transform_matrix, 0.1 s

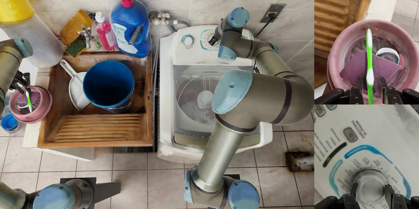R 772 -356 100, 40 0 -92, -65 71 -28, 46. L 492 614 76, -33 -10 -94, -30 96 0, 28. Camera 73 -22 991, 34 -2 -94, -2 -100 1
right matrix: -0.647 -0.648 0.402 0.772 -0.708 0.706 0.000 -0.356 -0.284 -0.284 -0.916 0.100; gripper: 0.046
left matrix: -0.897 -0.296 -0.329 0.492 -0.279 0.955 -0.098 0.614 0.343 0.004 -0.939 0.076; gripper: 0.028

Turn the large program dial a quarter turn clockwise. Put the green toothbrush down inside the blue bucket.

right matrix: -0.647 -0.647 0.403 0.772 -0.707 0.707 -0.001 -0.355 -0.285 -0.285 -0.915 0.098
left matrix: -0.897 -0.295 -0.330 0.492 -0.278 0.955 -0.098 0.614 0.345 0.004 -0.939 0.068
